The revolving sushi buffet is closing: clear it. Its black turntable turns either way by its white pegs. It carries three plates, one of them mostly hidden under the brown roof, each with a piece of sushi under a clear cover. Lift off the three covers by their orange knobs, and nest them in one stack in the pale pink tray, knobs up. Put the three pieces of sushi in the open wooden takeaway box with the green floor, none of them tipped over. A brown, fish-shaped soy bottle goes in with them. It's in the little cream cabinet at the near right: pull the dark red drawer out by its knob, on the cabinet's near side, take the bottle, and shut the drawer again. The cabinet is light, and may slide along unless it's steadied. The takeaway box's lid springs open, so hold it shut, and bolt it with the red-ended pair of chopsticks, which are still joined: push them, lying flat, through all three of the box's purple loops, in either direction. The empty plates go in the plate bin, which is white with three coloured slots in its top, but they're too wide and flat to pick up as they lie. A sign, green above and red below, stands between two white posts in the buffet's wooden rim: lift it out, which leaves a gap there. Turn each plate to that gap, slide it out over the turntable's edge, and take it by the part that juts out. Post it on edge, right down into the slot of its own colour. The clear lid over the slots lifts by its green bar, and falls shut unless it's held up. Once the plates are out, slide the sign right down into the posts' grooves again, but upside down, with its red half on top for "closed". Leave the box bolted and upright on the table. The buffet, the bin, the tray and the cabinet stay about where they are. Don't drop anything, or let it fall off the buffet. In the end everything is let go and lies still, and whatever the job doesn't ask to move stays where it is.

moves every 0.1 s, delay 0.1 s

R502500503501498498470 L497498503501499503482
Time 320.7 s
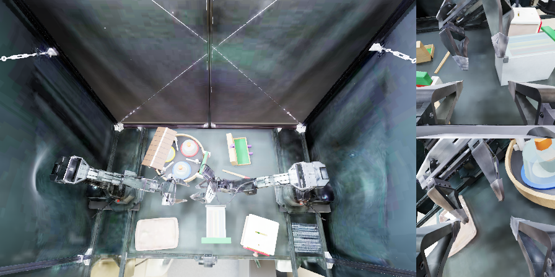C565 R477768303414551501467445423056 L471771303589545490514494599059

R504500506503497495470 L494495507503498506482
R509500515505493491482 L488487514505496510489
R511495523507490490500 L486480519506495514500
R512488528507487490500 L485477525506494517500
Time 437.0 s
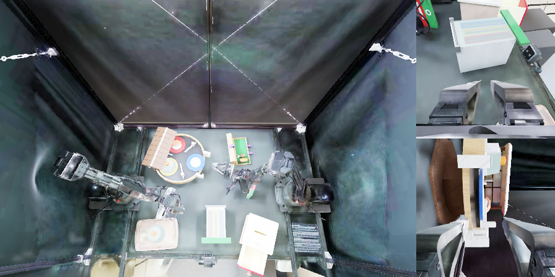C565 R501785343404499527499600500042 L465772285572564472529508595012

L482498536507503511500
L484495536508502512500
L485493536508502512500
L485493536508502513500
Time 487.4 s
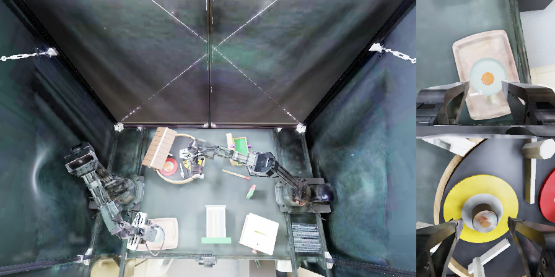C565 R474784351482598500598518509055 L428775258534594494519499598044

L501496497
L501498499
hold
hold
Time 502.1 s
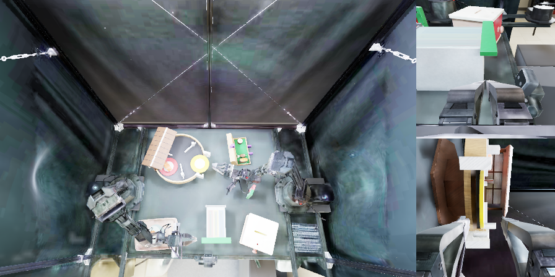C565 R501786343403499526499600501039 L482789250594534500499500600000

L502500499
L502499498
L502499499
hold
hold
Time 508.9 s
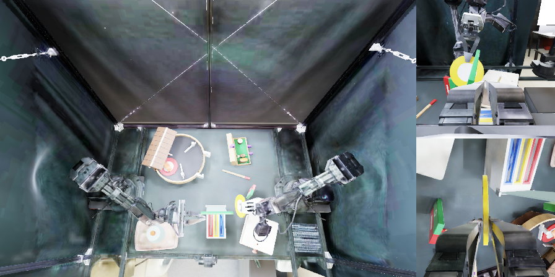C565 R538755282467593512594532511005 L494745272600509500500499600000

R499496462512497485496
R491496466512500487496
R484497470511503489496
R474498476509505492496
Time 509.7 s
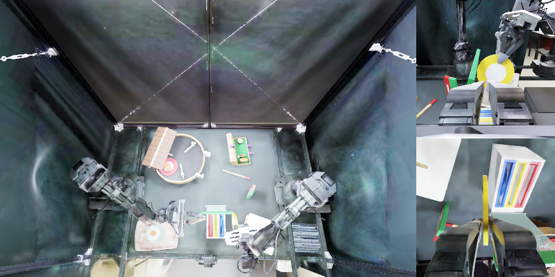C565 R525752261486595529599512510005 L494746272600509500500499600000

R464505501501507499496
R472505505501506499496
R478506506501504500496
R482507506500503500496
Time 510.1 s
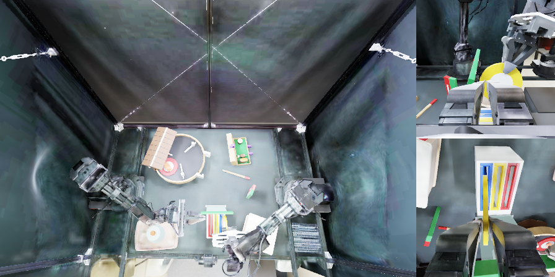C565 R514754261489595530599511503005 L494746272600509500500499600000

R484508507
R486506507
R489505506501502500496
R492502505
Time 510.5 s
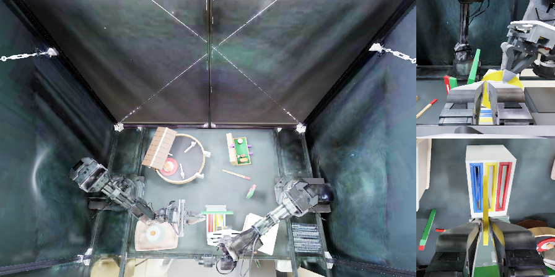C565 R511756262489595530599511501005 L494746272600509500500499600000

R493504505
R492504506
R491505506
R492505507
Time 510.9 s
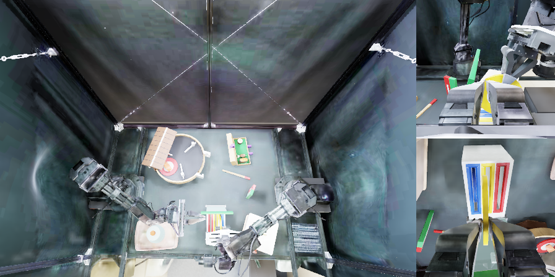C565 R510758262489595531599511500005 L494746272600509500500499600000

R495502505
R496501505
R497501505
R497500504
R497500505
R497500504
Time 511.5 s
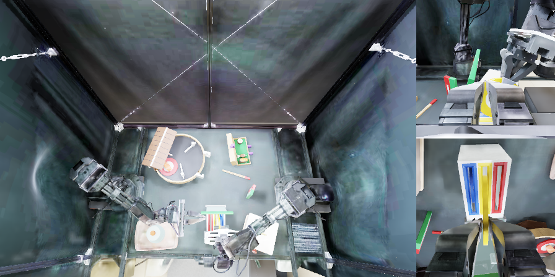C565 R508759263489594531599512500005 L494746272600509500500499600000

R498499502
R499499501
hold
hold
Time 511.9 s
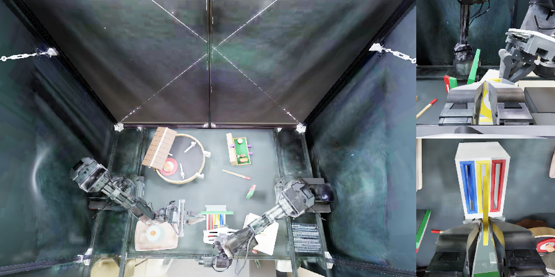C565 R508759263489594531599511500005 L494746272600509500500499600000

hold
R500502500
R500503500500500499496
R500506500
R500508499501500498496
R501507500
R500508499501500498496
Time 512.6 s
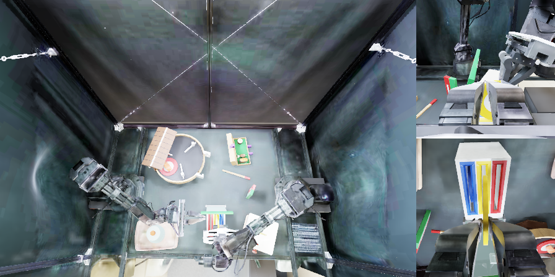C565 R508761263491594532600510500005 L494746272600509500500499600000

R500509499
R500509499501500498496
R500509500501500498496
R501510500501500497496
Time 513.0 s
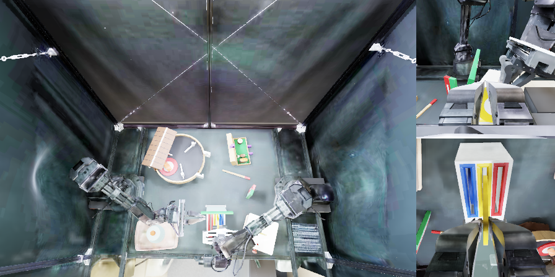C565 R508763263492594533600508500005 L494746272600509500500499600000

R501507500
R500506500
R500505499
R501504499
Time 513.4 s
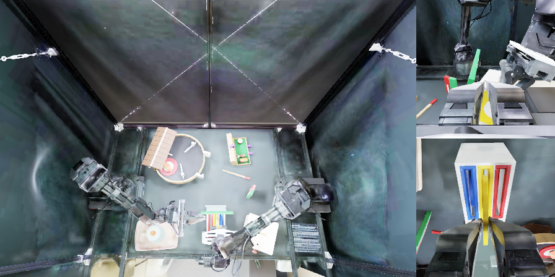C565 R507765263493594534600507501005 L494746272600509500500499600000

R501502499
hold
R502502500
hold
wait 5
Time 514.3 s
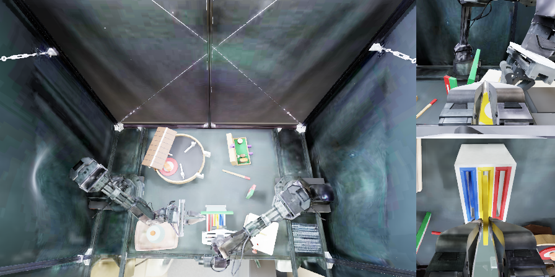C565 R507766263494594533600507501005 L494746272600509500500499600000

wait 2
R500503501
R499506502500500499496
R498514504500500498496
R497521506499500497496
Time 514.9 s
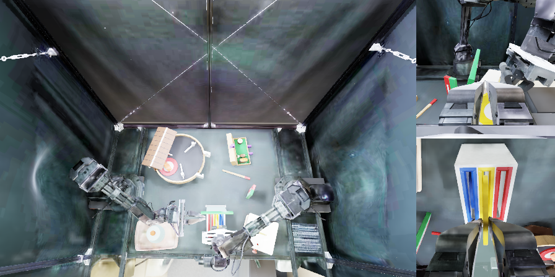C565 R507767264494594533600506501005 L494746272600509500500499600000

R497532506499500497496
R497540504498500496496
R498536503499500496496
R499528501499500497496
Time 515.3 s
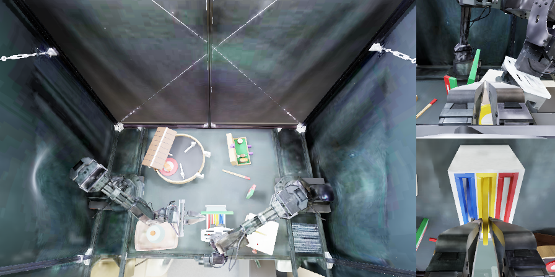C565 R507779265498595531600502500005 L494746272600509500500499600000

R500518500499500498514
R500512500500500499512
R500507500500499499509
R500506500
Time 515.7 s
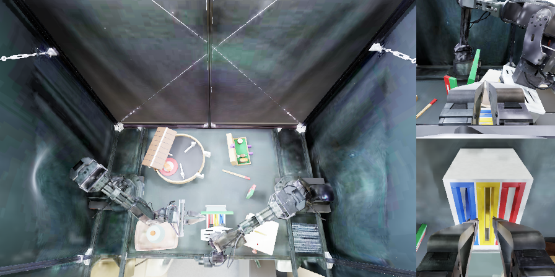C565 R507781266499595531600501500016 L494746272600509500500499600000

R499496497
R499488495
R508478490499503501529
R515471487497505502529
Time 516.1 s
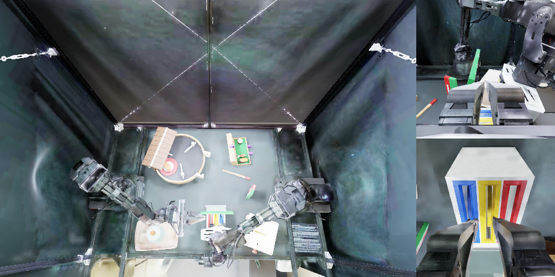C565 R508780266501595532600499498028 L494746272600509500500499600000

R517470486497505503517
R525474488495507505500 L500503493499500501500
R533482491494510505500 L500508486499500502500
R539487492494511505500 L500509482499500502500
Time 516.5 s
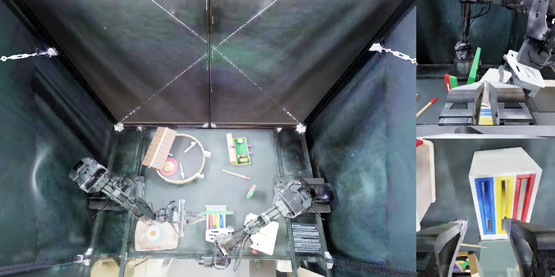C565 R517773263502596528599502487045 L494748271599511501499500600000

R541489492494511505500 L500513472500501503500
R542490493494511505500 L500519468500500505500
R541491492494511505500 L500522465500500505500
R538491496494511505500 L500525468499500505500
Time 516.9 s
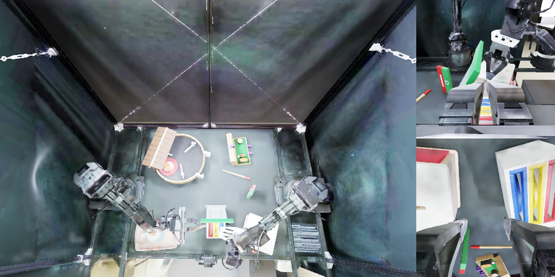C565 R533769261500598522595506470045 L493756261599517502499499600000

R536492499494511504500 L501529471499501505500
R534493502494511504500 L501530474499501506500
R523494514494512504500 L501531477499500506500
R513496525494512504500 L501533481499500505500
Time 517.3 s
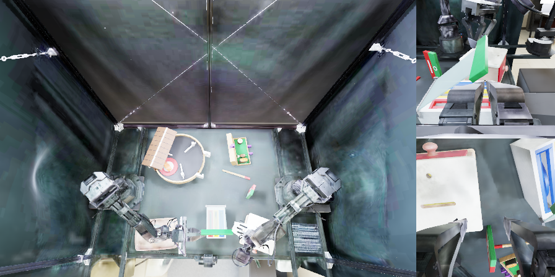C565 R544767264499599516590508456045 L493769253597525501499498600000

R506497529495512504500 L501531484499500505500
R501497536495514504500 L501527489499500504500
R499497538495514504500 L501523490498500503500
R498498540495514504500 L501522492498501503500
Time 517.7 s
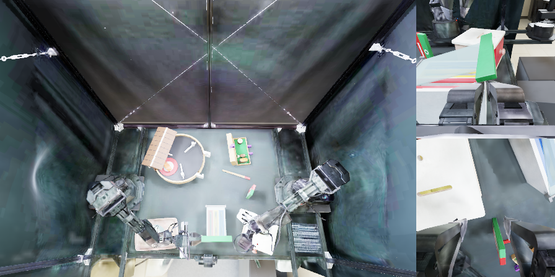C565 R545765276496599510581509442045 L493780251595531502498498600000

R497499540495513504500 L501521494
R496500540495513504500 L501519496499501501500
R495501539495513504500 L501517497499500501500
R493502540495513503500 L494512498
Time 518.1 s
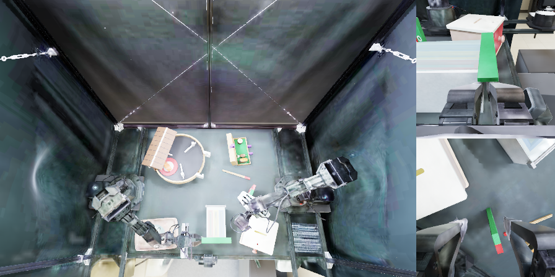C565 R544765290493600505570509429045 L493788250594534501499499600000

R491503540494513503500 L487507498
R491504539494513503500 L482505499
R490505539495513504500 L475498501499505503500
R490505539495513504500 L471490505498507505500
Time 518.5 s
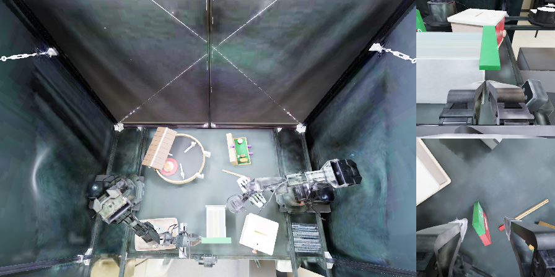C565 R542766304489599501557507418045 L487790251593536499501499600000

R489504539495513504500 L470481508497508506500
R490505540494513503500 L473475514496511508500
R490506540494513503500 L477471517495514510500
R490506538495513503500 L481472527497514510536
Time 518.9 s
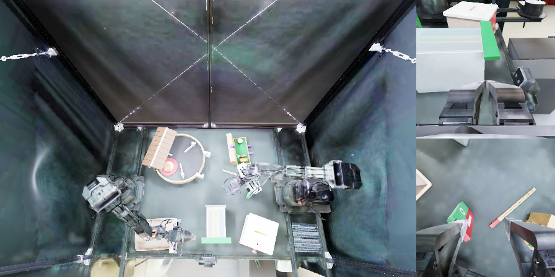C565 R540766316485599497545504411045 L479783254589544487513505599000

R488505536495512503500 L482477534499514510536
R488504532496510503500 L483482531500512509527
R489503522497506502500 L483489534502510510507
R491502512498503501500 L483493535504509509500
